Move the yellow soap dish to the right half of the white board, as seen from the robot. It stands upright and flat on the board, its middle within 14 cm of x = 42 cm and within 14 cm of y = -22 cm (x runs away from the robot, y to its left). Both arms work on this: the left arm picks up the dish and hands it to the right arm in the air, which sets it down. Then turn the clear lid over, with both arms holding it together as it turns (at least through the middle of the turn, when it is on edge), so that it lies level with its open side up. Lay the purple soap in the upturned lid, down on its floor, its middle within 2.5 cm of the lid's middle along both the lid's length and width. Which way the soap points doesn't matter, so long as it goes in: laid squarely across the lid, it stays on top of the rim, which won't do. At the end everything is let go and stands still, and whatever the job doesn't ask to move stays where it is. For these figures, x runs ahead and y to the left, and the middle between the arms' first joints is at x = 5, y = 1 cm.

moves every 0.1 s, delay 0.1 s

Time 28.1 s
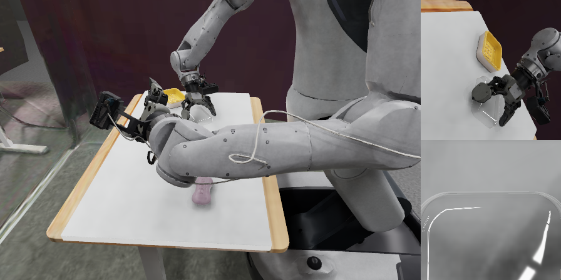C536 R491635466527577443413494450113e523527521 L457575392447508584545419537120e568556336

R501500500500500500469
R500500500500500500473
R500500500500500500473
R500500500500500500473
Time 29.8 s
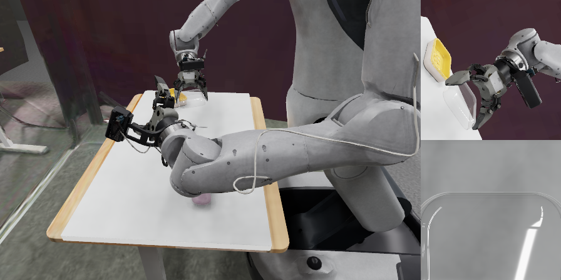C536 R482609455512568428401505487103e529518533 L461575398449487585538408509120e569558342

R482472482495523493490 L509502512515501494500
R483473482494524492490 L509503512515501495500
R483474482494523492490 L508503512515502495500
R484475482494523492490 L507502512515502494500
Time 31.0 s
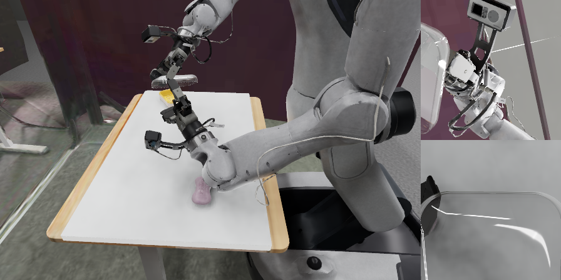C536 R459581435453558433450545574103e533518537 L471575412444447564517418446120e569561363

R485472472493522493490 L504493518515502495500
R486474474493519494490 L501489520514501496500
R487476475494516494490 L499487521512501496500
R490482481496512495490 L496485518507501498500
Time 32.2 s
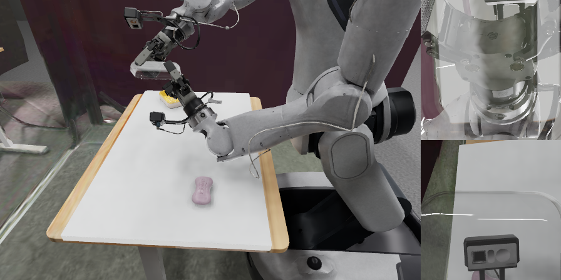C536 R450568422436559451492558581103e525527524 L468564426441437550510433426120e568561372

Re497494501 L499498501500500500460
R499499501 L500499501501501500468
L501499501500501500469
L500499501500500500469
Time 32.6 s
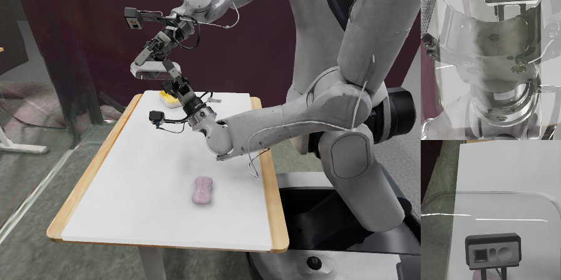C536 R450568422436560451492558581103e525526524 L468564426441437550509433426107e568561373

L501499500500500500469
hold
hold
hold
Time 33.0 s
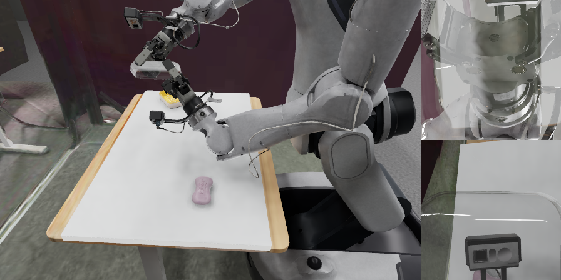C536 R450568422436559451492558581103e525526524 L468564426440437550509433426107e568561372

hold
R499499501496500501490 L500500502497500501490
R498498502492500501490 L500500503493500501490
R499498503488500500490 L500500504488501501490
R499498502485501500490 L500501504485501501490
R500499503482501500490 L501502504482500501490
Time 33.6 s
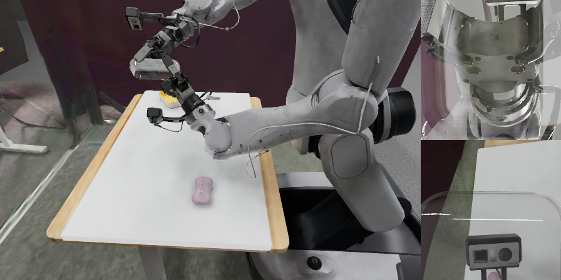C536 R449567422435552444491568573103e529528527 L467564427441443558510424436107e570561369

R501499503480500500490 L502502504481500501490
R501499503480500500490 L502502504481500501490
R500498503480500500490 L501502504481500501490
R500498503480500500490 L501502504481500501490
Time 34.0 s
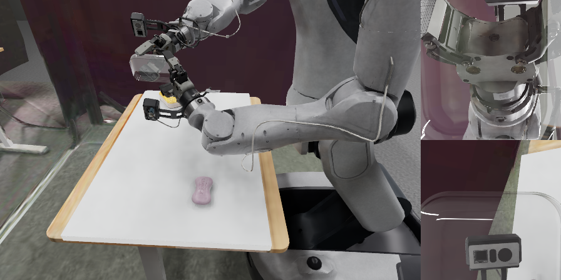C536 R449566424435533432490585551103e536532530 L467564429442461571511409459107e575561362

R500497503480500501490 L501501503481500501490
R500497503481500501490 L501501503481499501490
R500497503481500500490e513518493 L500501503481499501490
R499498502480500500490e512520490 L500502502481500501490
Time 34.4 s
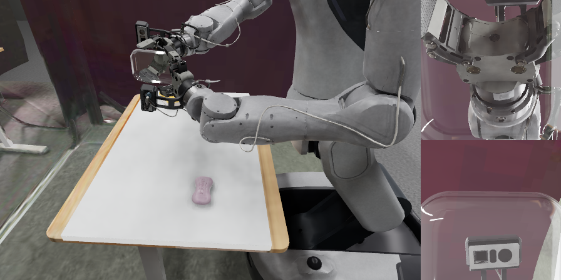C536 R449564425435512425488596525103e541537530 L467565431442482579512402486107e578561357

R499499502480501500490 L500503501480500501490
R500498502480500500490 L500502501480499501490e502499494
R499497502480500501490 L499501501481499502490e500499496
R499498502480500500490 L499502501481500502490
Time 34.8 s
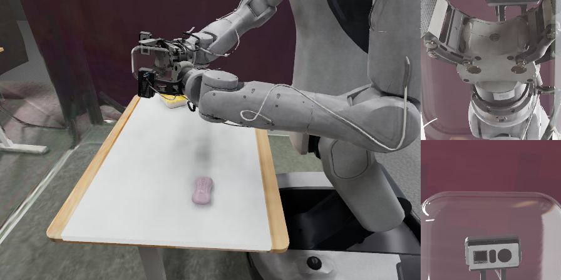C536 R449563427435489425487599497103e545543526 L467565433442505581513402515107e578560353

R498497502480500500490 L498501501481500501490
R498496503480501501490 L498500501480500502490
R498496503479501501490 L498500501480500502490
R498497503479500501490e506521469 L498501501480499502490
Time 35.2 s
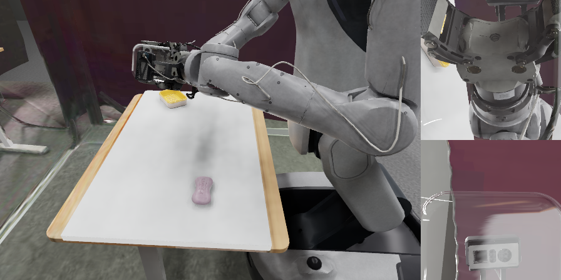C536 R449562429435468431486594469103e546549519 L467566434442527577514410542107e574560350

R497496503480500501490e508522465 L497500501481499502490
R497496503479501500490 L497500501481500502490
R497496504479502500490 L497500500480500502490
R497496503481501501490 L497499500482500502490
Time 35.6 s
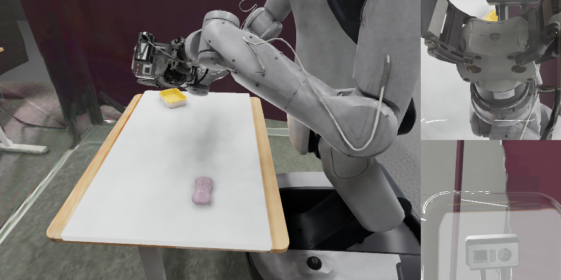C536 R449562431436449442486581444103e548557506 L467566434441547566515426566106e566560347

R497495503483501501490e505512460 L497499500483500502490
R497496501490501500490e506509473 L497500500491500502490
R498498501495502499490 L498500500497501502490e499501504
Le503502505
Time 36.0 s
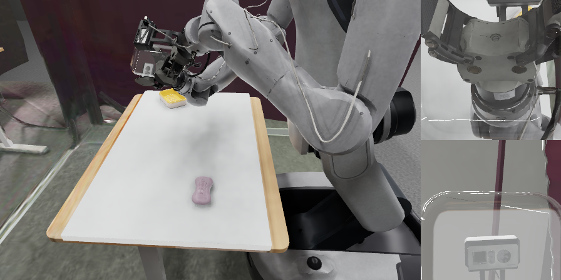C536 R448561432436439453485570431103e549560495 L466566435440557557516439578106e557558346

R499498499
R499498499
R499498499
R499498499
R500498499
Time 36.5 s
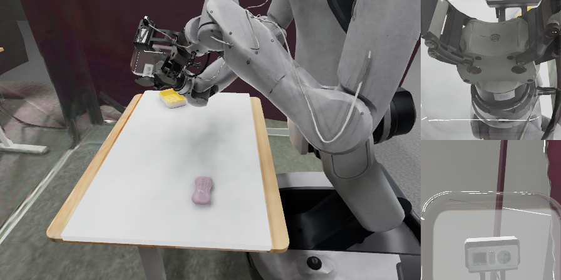C536 R448561432435439454485570430103e549560495 L466566434440557557517440578106e557559347

R500498499
R500498499
R500498499500500501518
R500498499500500501518
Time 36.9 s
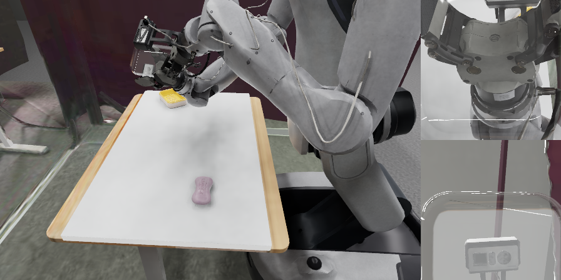C536 R448561432435439454485569430104e549560495 L466566434440557557517440578106e557559347

R501499499500500501515
R500503502
R500503502
R500502501
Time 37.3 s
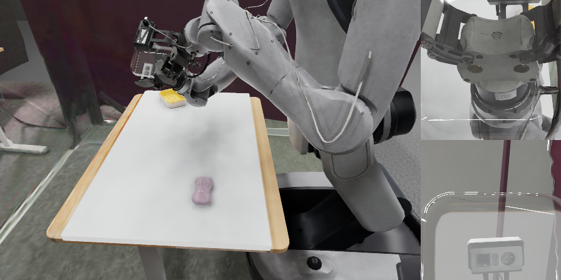C536 R448560432436438454484569429120e549560494 L466567434441557557517440578106e557559347

hold
R501509507
R501517514
R501519526508502500500 L502496493499501500490
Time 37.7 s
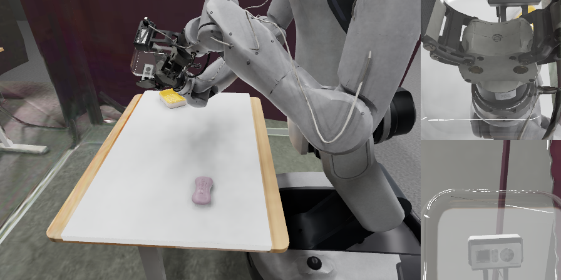C536 R448562434437438454484569429120e549560495 L466567434441557557517440578106e558559346

R503515533515502501500 L504493486497502501490
R507509540521503503500e521497538 L513511483491506503490e509497483
R509505539525504504500e527495540 L523531485486511504490e515495477
R508500541524505505500 L533551487482514504490
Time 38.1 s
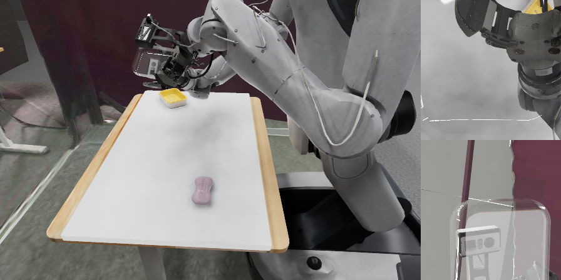C536 R450568445437449442480583449120e554559506 L470568430443560556524447581106e559557341

R509499537525504505500 L536557487480516505490
R509499534525504504500 L539562489479516504490
R509498533525503504500e523482536 L538563490479516505490
R510497532525503504500e523481532 L538564491480516505490
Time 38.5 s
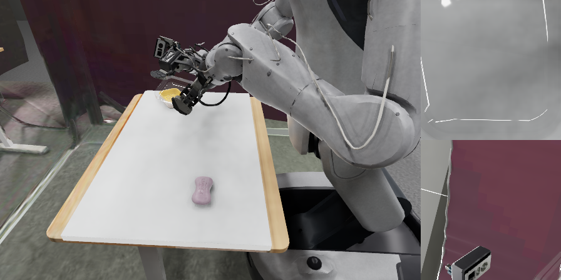C536 R453568459436468430472594483120e562552523 L484591425449571549546475585106e563554331

R508495534525504504500 L536565491481516504490
R509496532525504504500 L531560492484513503490
R509496532525504505500 L524554493487510502490e508503505
R510497531526503504500 L516545496492507501490e508505508
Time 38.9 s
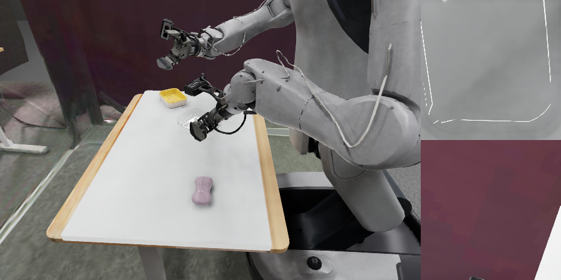C536 R456567473432490427466592519120e570542536 L496615422453579540564499577106e565553328

R510496532526503504500 L512538498495504500490
R509495529523503504500 L506529497497502500490
R509497525520502502500e512469518 L503523499
R507498518515501501500e509476512 L501518499
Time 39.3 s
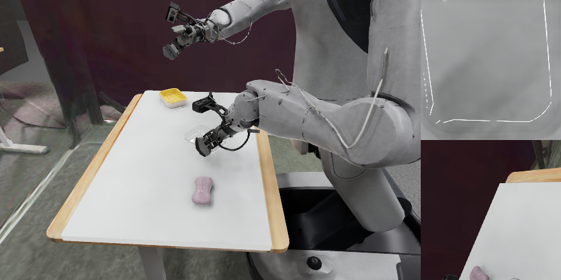C536 R459566485429511431462577551120e575529546 L500629422454581538568504573106e566554331

R505498514510501502500 L502515500
R503500507505501501500 L502510500
R502501502 L502508500
L501504500
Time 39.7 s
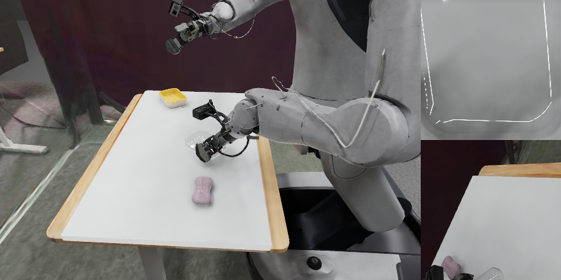C536 R461565490427518434462570561120e578522550 L500634421454581537568504573106e566555333

L501502500
L501501500500500500516
L501501500500500500516
L501501499500500500513
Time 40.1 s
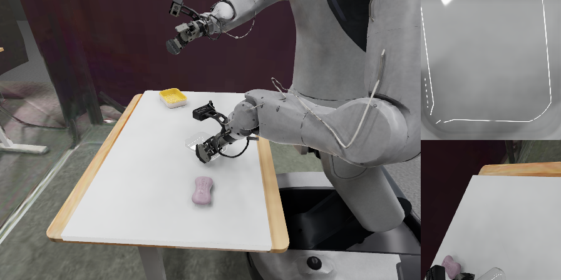C536 R461565490427518434462570561120e578522550 L500635422454581537568504573112e566555333

hold
hold
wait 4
L500489500
L500479500
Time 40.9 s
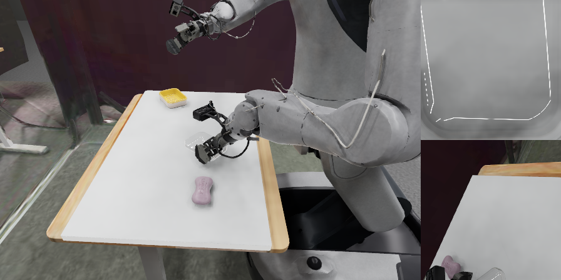C536 R461565490427518434462570561120e578522550 L501634421455581537568504573120e566555332

L498467492500506500500
L496461481499511500500
L489468465498518500500
L489479458498524499500
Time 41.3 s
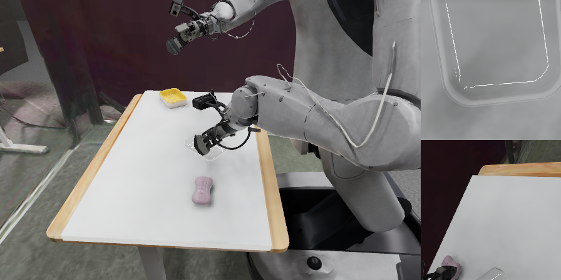C536 R461565490427518434462570561120e578522550 L501623416462582542577503564120e564549323

L485489450496524499487e484467464
L486493452496524499487e485470473
L486496452497524499479
L485498451497524499486
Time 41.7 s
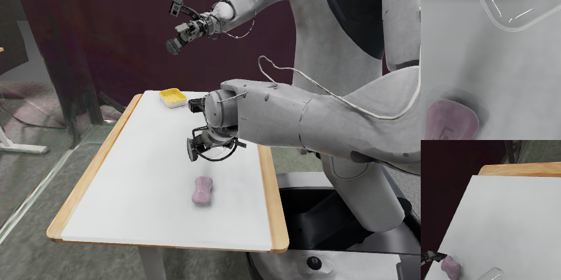C536 R461565490427518434462570561120e578522550 L499618398483585551596502529106e558537310

L486502455497521500481
L487505460497519500487
L492512475497512499489
L492517487498505500494
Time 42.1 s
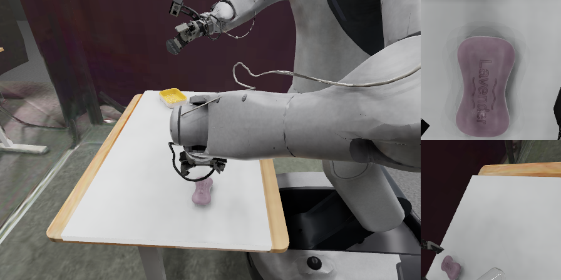C536 R461565490427518434462570561120e578522550 L496620382500587550600500499084e552530306

L499511498
L499503500e495497499
L498499502e496496498
L498499500
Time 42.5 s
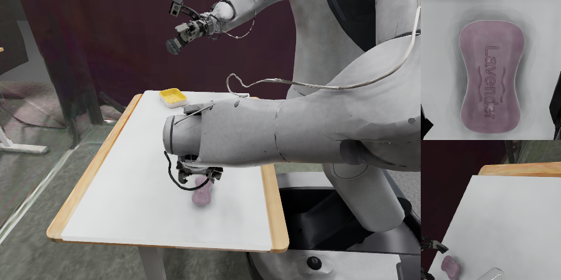C536 R461565490427518434462570561120e578522550 L495624380502587549600500496080e550531307

hold
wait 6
L500502500
L501505500
L501507501500502500500
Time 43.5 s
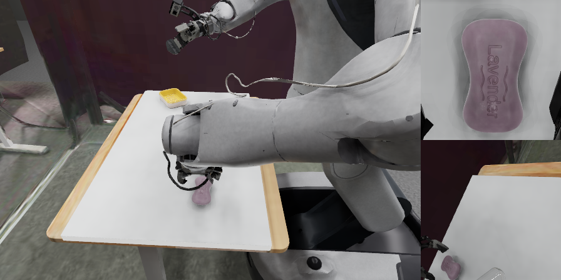C536 R461565490427518434462570561120e578522550 L495624380502587549600500495080e549530307

L501507501e492497501
L500506501e491495500
L500506499500502501500
L500506500
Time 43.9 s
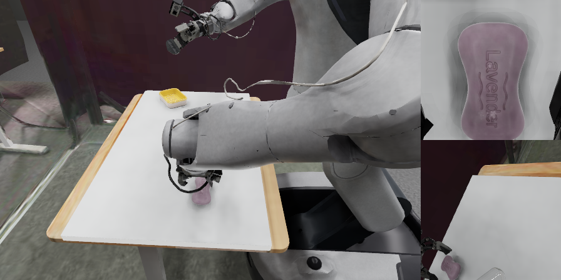C536 R461565490427518434462570561120e578522550 L495627380503587550600500493080e547530307

L500507501
L500507501
L500507500e492497501
L500507500e491496501
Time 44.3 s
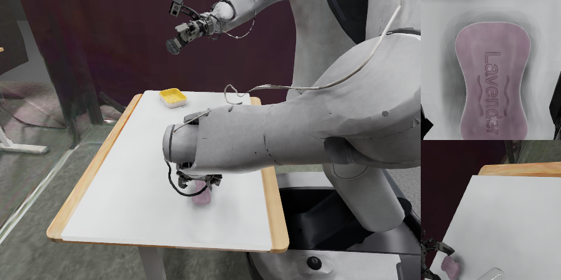C536 R461565490427518434462570561120e578522550 L495630380503587550600501493080e546531308

L500506499
L500506499
L500507501
L499507500
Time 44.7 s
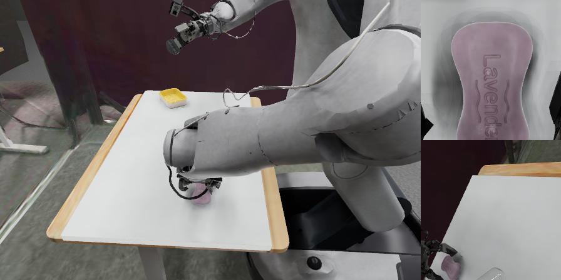C536 R461565490427518434462570561120e578522550 L495632380503587550600501492080e544530309

L500507501
L500507501e493499503
L501504501e492497501
hold
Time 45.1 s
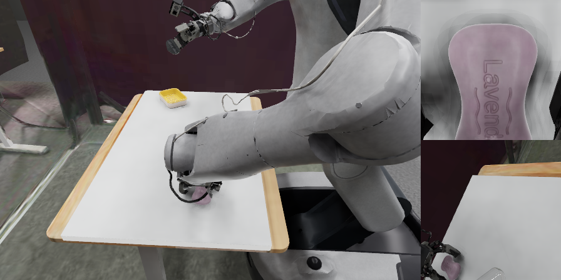C536 R461565490427518434462570561120e578522550 L495635380503587550600501493080e542531310

hold
hold
hold
L499500500500500500460
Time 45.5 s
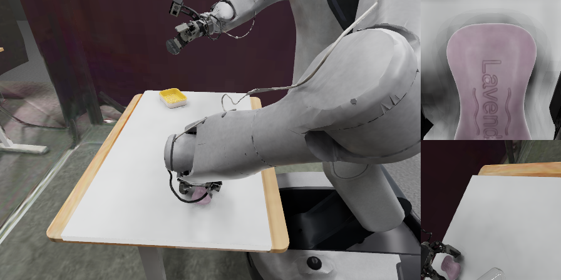C536 R461565490427518434462570561120e578522550 L495635380503587550600501492080e542530310

L500500500500500500460
L500500500500500500460
L500500500500500500476
L500500500500500500479
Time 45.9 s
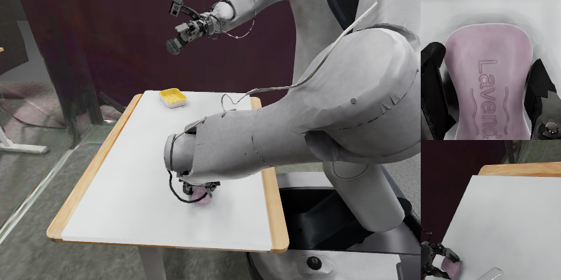C536 R461565490427518434462570561120e578522550 L495635380503587550600501492047e542530310

L500500500500500500479
L500500500500500500479
L500491500
L500482500
L498469508500497500490
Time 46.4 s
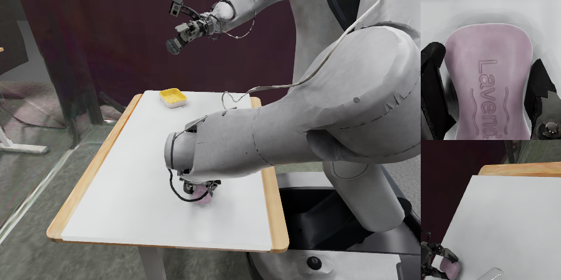C536 R461565490427518434462570561120e578522550 L496633380503587549600500492047e542529309

L497462515500493500490
L497468532501486501490
L498479542501480501490
L504489550502479499490
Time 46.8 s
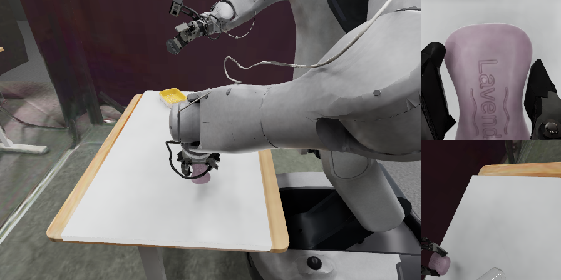C536 R461565490427518434462570561120e578522550 L493621388494587548599501510047e544527307

L503494550501479499490
L502497550501479499490
L502498550502479499490
L502501550502478499490
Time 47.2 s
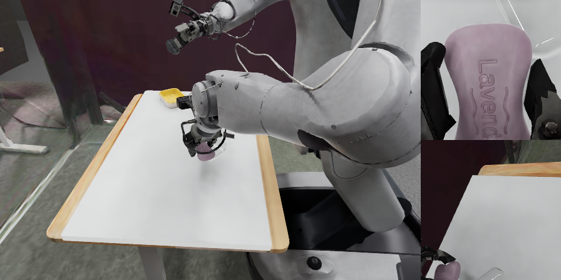C536 R461565490427518434462570561120e578522550 L492619407478587544590501543047e544537315

L502502550502479500490
L503505546501481500490
L503508541501483499490e509528544
L503513526501490499490e510519531
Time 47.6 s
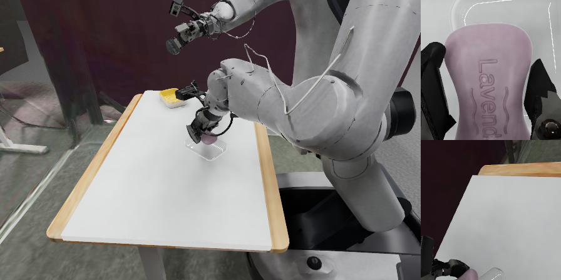C536 R461565490427518434462570561120e578522550 L491620425465587535573501569047e544548330

L503517513501496499490
L500512503
L501503502
hold
